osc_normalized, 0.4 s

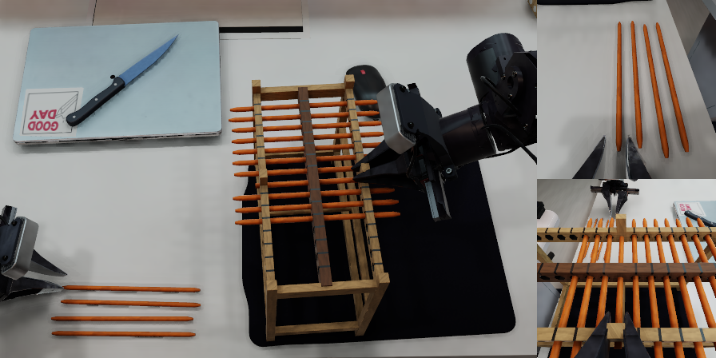R 360 -134 201, -2 86 -51, 100 1 -1, 12. L 311 272 30, -6 -80 -59, -100 7 1, 18. Camera 0 2 830, 49 -3 -87, -6 -100 1

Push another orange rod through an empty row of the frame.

[0.000, 0.000, 0.000, 0.000, 0.000, 0.000, 1.00, 0.001, -0.016, -0.018, -0.011, -0.003, -0.003, 0.68]
